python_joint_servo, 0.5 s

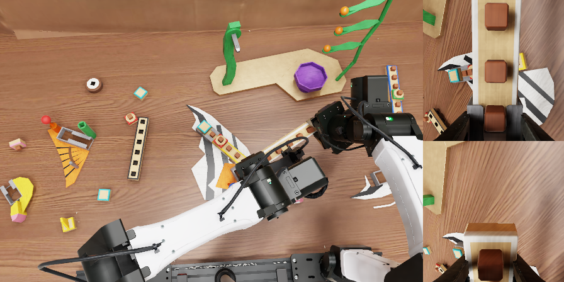R joints -1 80 63 -51 -18 61, 327 -219 177, 42 26 -87, -76 -43 -49, 31. L joints -67 99 84 -59 -31 1, 231 -60 185, 55 0 -84, -75 -43 -49, 38. Camera 44 46 888, 34 -2 -94, -6 -100 0
right.servo_j([-0.025, 1.401, 1.103, -0.883, -0.314, 1.063])
right.gripper.move(0.031)
left.servo_j([-1.166, 1.735, 1.459, -1.033, -0.547, 0.020])
left.gripper.move(0.038)

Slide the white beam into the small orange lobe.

right.servo_j([0.107, 1.330, 1.029, -0.871, -0.291, 1.183])
right.gripper.move(0.000)
left.servo_j([-1.168, 1.730, 1.458, -0.998, -0.548, 0.020])
left.gripper.move(0.000)
